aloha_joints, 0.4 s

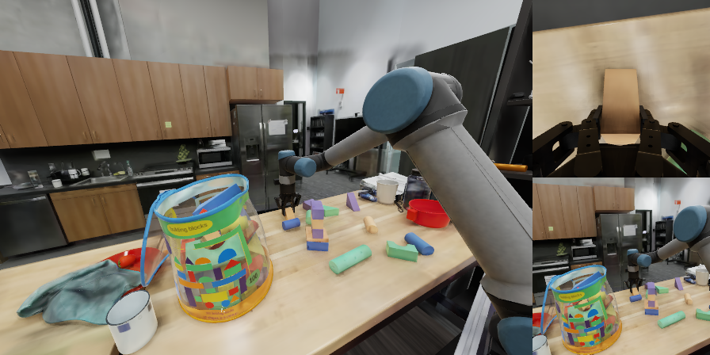R joints -187 -54 83 -119 -90 14, 704 52 33, 0 0 -100, -35 -94 0, 35. Camera 116 563 431, 80 -53 -27, -57 -82 -7
[-3.259, -0.945, 1.448, -2.077, -1.569, 0.241, 0.41]

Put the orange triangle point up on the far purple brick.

[-3.258, -0.949, 1.443, -2.063, -1.569, 0.242, 0.00]
